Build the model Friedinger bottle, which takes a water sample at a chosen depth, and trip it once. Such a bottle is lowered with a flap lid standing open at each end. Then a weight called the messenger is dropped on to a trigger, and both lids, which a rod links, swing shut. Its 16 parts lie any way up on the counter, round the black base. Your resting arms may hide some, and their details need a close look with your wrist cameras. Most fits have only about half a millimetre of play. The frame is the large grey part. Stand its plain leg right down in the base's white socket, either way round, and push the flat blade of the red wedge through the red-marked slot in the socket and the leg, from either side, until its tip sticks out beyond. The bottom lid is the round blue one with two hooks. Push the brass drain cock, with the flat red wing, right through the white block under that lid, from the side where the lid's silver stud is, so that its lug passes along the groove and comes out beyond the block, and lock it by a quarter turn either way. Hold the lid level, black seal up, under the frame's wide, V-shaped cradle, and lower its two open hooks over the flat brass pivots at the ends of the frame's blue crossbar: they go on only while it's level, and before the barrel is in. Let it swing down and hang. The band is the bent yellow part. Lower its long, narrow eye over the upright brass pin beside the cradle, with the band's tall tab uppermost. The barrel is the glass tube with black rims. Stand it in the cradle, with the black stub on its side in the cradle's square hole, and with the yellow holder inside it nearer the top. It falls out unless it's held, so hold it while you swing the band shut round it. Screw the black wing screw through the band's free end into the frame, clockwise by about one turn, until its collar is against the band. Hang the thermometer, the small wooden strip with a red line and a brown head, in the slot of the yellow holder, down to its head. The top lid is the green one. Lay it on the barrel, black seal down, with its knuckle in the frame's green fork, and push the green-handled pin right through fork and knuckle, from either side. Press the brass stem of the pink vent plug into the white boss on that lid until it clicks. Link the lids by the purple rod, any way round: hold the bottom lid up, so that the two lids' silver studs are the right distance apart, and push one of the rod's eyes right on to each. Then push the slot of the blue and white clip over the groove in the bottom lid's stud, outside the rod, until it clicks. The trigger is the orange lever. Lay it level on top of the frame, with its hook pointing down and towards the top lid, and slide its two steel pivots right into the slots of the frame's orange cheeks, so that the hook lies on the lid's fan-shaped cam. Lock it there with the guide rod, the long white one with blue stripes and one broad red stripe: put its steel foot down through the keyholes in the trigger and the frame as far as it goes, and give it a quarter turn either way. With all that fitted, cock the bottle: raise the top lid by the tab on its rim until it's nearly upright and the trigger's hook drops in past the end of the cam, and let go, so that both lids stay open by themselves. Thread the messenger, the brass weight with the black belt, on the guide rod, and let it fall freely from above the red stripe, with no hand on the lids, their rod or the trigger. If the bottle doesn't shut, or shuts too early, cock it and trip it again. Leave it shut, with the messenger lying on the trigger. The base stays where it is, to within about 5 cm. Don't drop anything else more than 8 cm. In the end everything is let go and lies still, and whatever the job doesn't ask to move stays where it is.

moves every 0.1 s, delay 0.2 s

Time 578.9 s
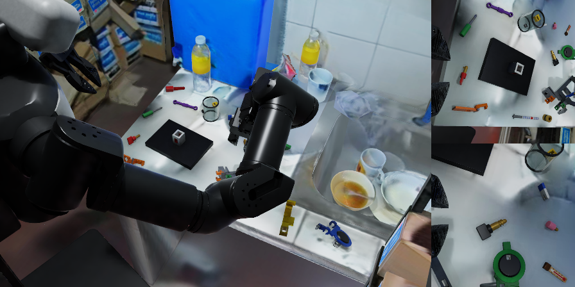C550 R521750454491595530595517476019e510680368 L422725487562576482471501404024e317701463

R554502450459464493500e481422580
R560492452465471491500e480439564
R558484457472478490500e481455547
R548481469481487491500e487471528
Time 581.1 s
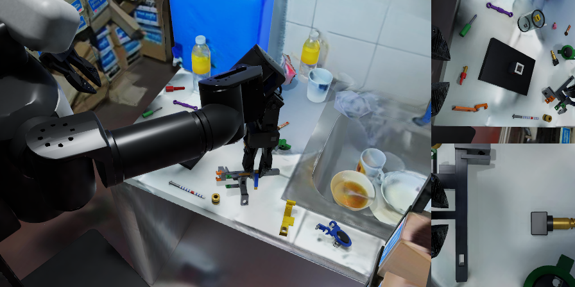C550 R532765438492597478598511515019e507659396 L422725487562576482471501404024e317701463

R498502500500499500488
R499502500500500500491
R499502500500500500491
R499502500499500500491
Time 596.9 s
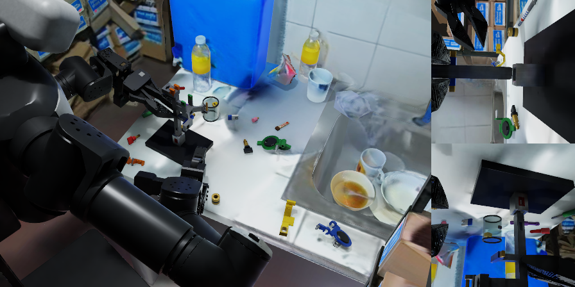C550 R496745446515541590511409540017e507671321 L478737472579526445557500582016e361722453

L500504503
L500505502
L500507502
L500507502
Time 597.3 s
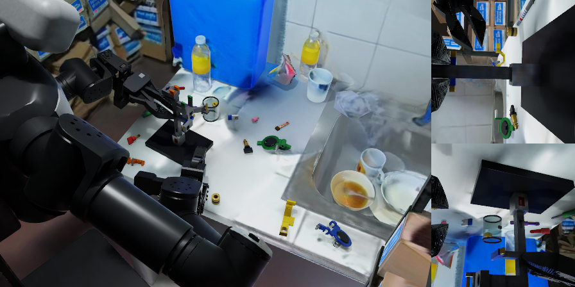C550 R496745446515541590511409540017e507671321 L478737472580525445557500582016e361722452

L500505501
hold
hold
hold
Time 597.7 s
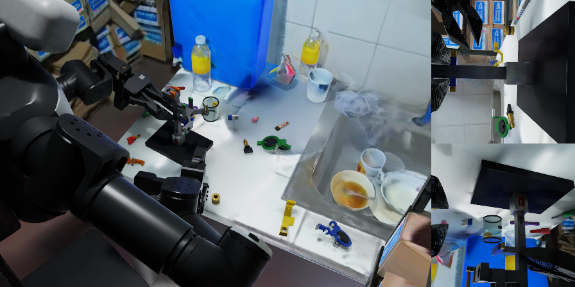C550 R496745446515541590511409540017e507671321 L478739473580525445556500583016e361722452

hold
L500502500
L500505500
L500507500
L500509500
L500510500
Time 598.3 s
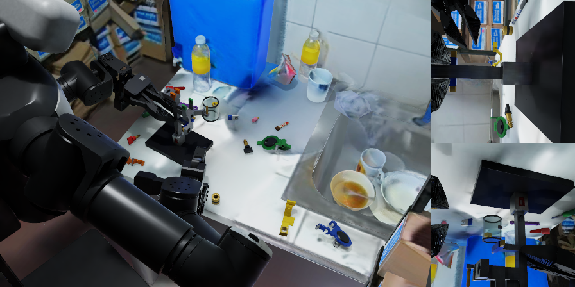C550 R496745446515541590511409540017e507671321 L478741473580525445556500583016e361722452

L500510500
L500509500
L500509500499500499490
L500507500e505501497
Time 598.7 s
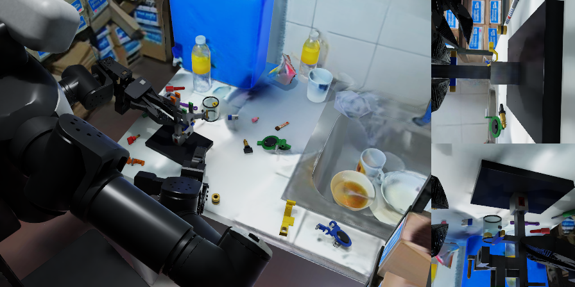C550 R496745446515541590511409540017e507671321 L478745473580525445556500583016e361722452

L501504500
L501501500
L501501500
L501502500
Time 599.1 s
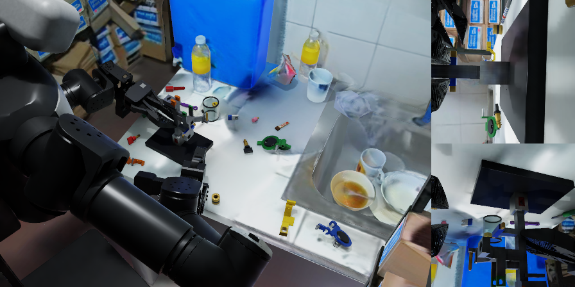C550 R496745446515541590511409540017e507671321 L478747473580524445556501583016e362722451

L501502500
L501501500
L501502500
hold
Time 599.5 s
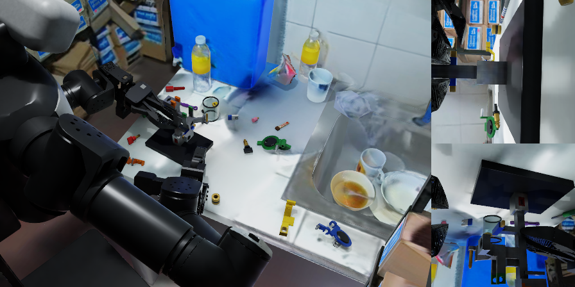C550 R496745446515541590511409540017e507671321 L478748473580524445556500583016e362722451

hold
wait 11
L500501500500500500514
L500501500500500500513
L500501500500500500511
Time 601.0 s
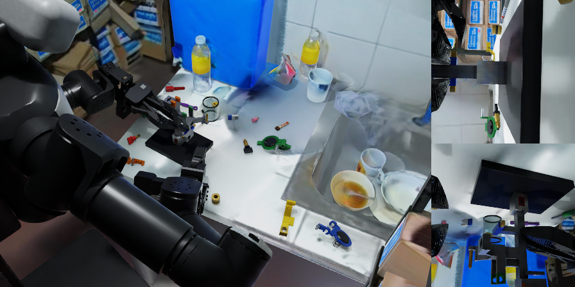C550 R496745446515541590511409540017e507671321 L478748473580524445557500582017e362722451

hold
L493499506
L485496511
L477495521503498501500
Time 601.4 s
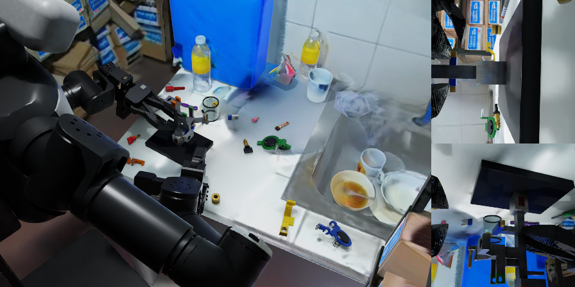C550 R496745446515541590511409540017e507671321 L477748473580523444557500582028e361722452

L474496525505496502500
L480501532514488503500
L488507537523481504500
L490508536528480503500
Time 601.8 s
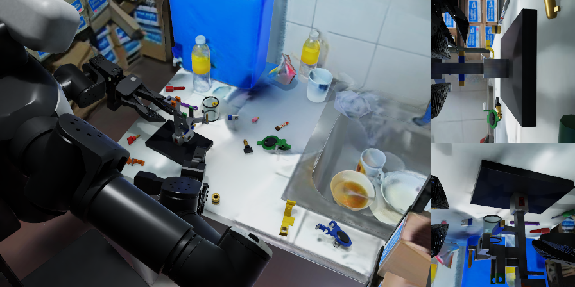C550 R496745446515541590511409540017e507671321 L470746481582528451552495585028e356721452

L491507536529481502500
L491507538530482500500
L491508538532484498500
L490511541533487496500e476492505
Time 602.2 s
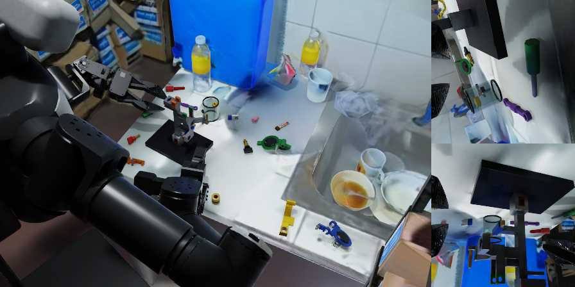C550 R496745446515541590511409540017e507671321 L467750500591542498524454585028e346720444

L490513542534490495500e479492517
L490516534534502501500
L493514525531511506500
L495506523530520512500
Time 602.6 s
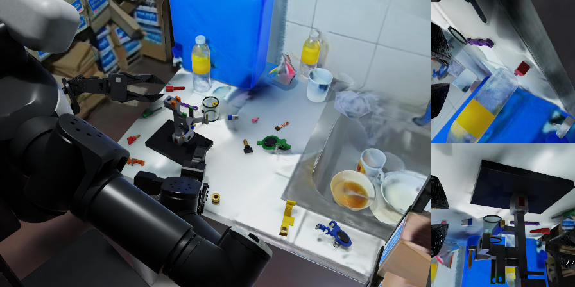C550 R496745446515541590511409540017e507671321 L464753516592529526511416554028e339717450

L497505515528527519500
L497501515528528520500
L497500515528528520500
L497502514528528520500
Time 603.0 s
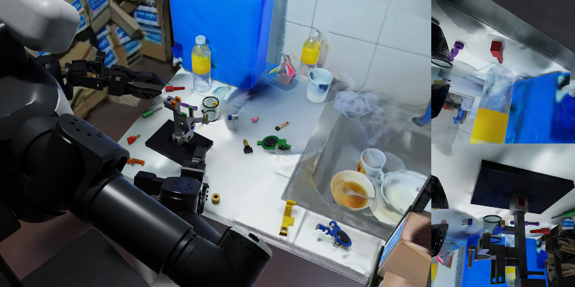C550 R496745446515541590511409540017e507671321 L463756521592538511537408513028e337711468

L498500514528529519500
L499499514528529519500
L499498515528528519500e534474534
L500498513527528519500e536476528
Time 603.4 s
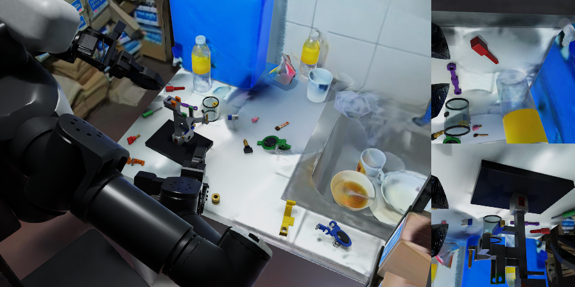C550 R496745446515541590511409540017e507671321 L461758525575566493555432451028e346697491

L502496512526528518500
L503496510527529518500
L503497509527530519500
L504497504520523514500
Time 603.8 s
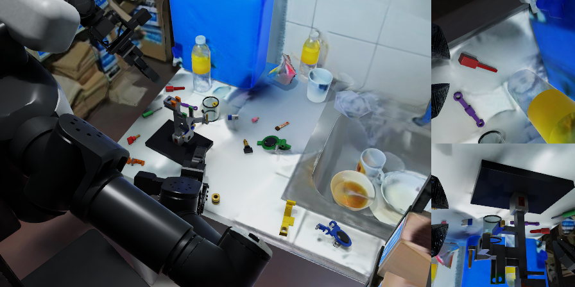C550 R496745446515541590511409540017e507671321 L459759530554584496543469415028e358688501

L503497502513515509500
L499500502506507505500
L502499500502502501500
hold
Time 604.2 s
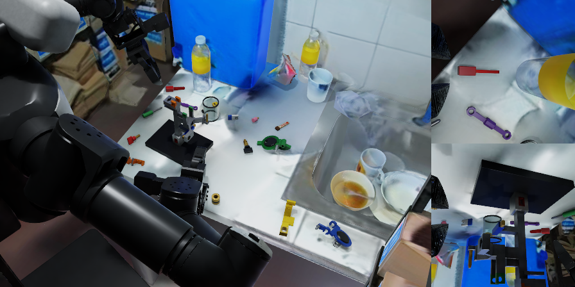C550 R496745446515541590511409540017e507671321 L460759533538592506519499402028e367681505

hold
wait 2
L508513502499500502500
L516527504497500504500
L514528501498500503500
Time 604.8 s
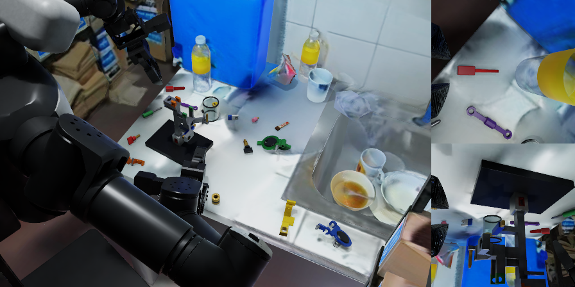C550 R496745446515541590511409540017e507671321 L461760533537593507519500402028e370681505

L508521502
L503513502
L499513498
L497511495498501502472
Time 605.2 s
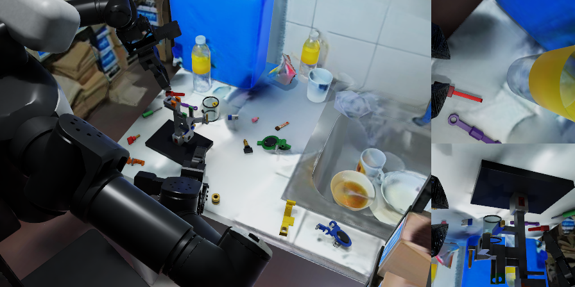C550 R496745446515541590511409540017e507671321 L467767535536593506519499402028e377682504

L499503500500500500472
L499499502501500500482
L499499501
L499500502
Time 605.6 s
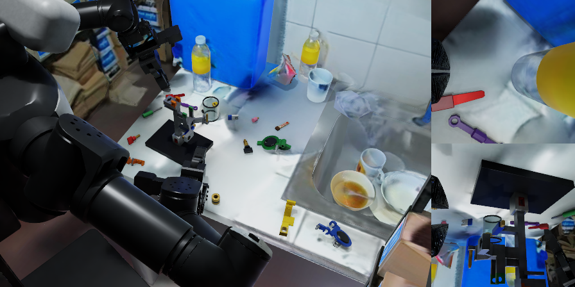C550 R496745446515541590511409540017e507671321 L466770533534594505518498402000e378683503

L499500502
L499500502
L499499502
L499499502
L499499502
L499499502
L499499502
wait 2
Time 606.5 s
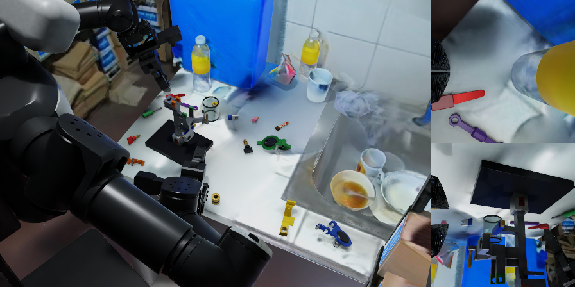C550 R496745446515541590511409540017e507671321 L466770534534594505518498402000e377683503

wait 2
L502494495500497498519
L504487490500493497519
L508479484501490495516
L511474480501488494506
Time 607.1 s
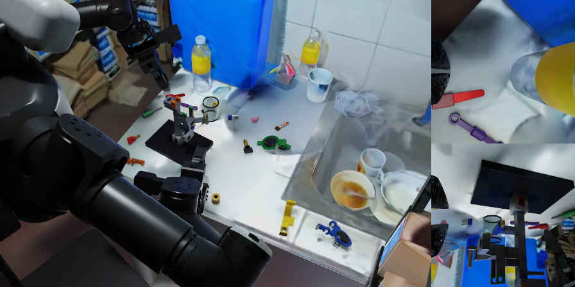C550 R496745446515541590511409540017e507671321 L466768533535593507521499402008e376684503

L511479480500491494500
L508486487500493495500
L503494494500496498500e494500501
L502499496e496494505
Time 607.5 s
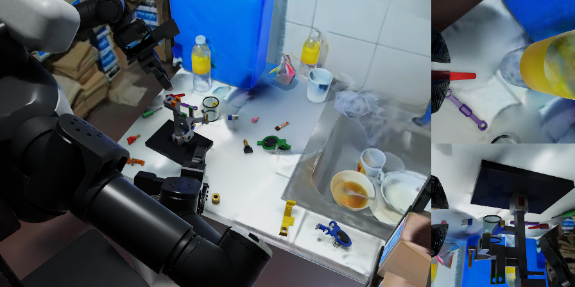C550 R496745446515541590511409540017e507671321 L469759526540591515536499407019e374691499

L497501504
L499501501
hold
hold
